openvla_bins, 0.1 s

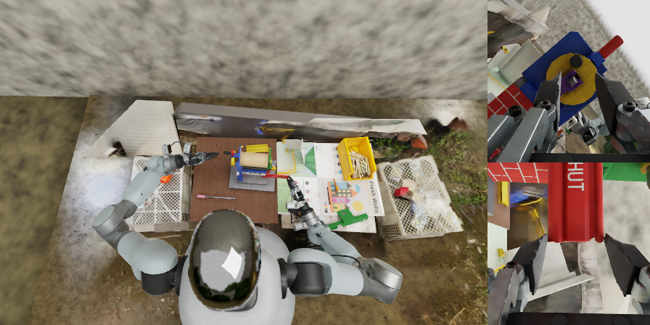R 226 82 1239, -43 -88 22, 2 -25 -97, 50. L -129 -36 1159, 98 -16 -12, -6 36 -93, 29. Camera 1337, 0 -33 -94

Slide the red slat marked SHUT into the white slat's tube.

118 127 128 125 127 128 103 128 128 128 128 128 128 84
